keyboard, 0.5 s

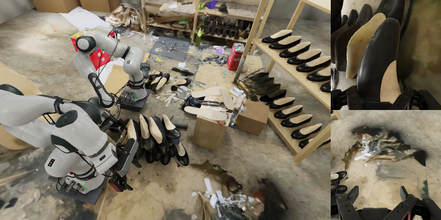R -117 705 282, 48 86 -15, -27 -2 -96, 89. L -341 1199 859, 62 76 -22, -78 62 -9, 77. Camera 1233, 0 74 67, 100 0 0

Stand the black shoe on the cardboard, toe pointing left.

L> a7 r34 w1 x40
